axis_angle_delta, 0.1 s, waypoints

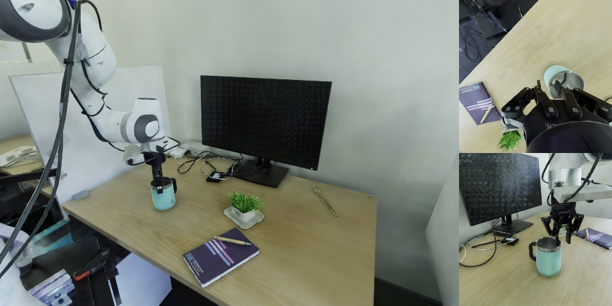R 431 288 114, -3 1 -100, 30 96 0, 41. Camera 209 -501 600, 53 74 -41, 81 -59 -2

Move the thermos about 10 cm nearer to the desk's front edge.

position: 0.9 0.2 -2.0; rotation: 0.04 -0.97 0.25 1.6; gripper: 4.0
